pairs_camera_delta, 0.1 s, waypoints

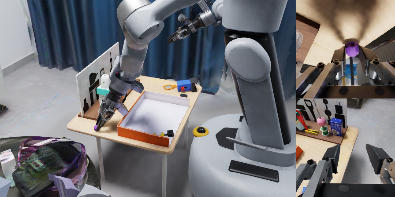R 105 -292 1545, -83 45 33, 6 -51 86, 46. L -205 116 1249, -47 82 33, 27 49 -83, 24. Camera 756, -1 -86 -51

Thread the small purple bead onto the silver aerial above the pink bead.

R: position x=+0 y=+1 z=+0 grip=+1 | L: position x=-1 y=-74 z=-33 rotation rx=+8.2 ry=-2.1 rz=-9.3 grip=-11
